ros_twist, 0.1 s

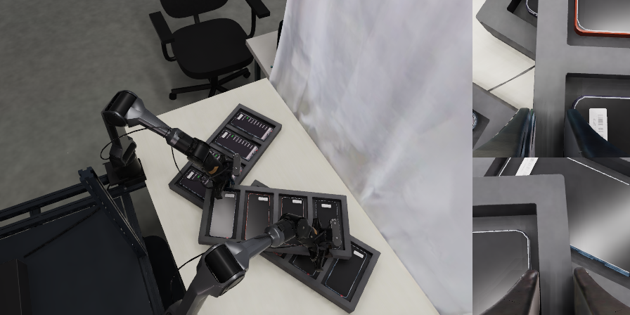R 496 -296 102, 51 -31 -80, -50 -87 2, 18. L 307 42 114, 38 -21 -90, -50 -87 -1, 19. Camera 79 -502 1200, 23 50 -84, 91 -41 0

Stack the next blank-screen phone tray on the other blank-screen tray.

right_twist: {linear: {x: -0.031, y: -0.101, z: 0.001}, angular: {x: 0.00, y: -0.01, z: -0.39}}
right_gripper: {position: 0.000}
left_twist: {linear: {x: 0.105, y: -0.043, z: 0.000}, angular: {x: -0.01, y: 0.02, z: -0.37}}
left_gripper: {position: 0.000}
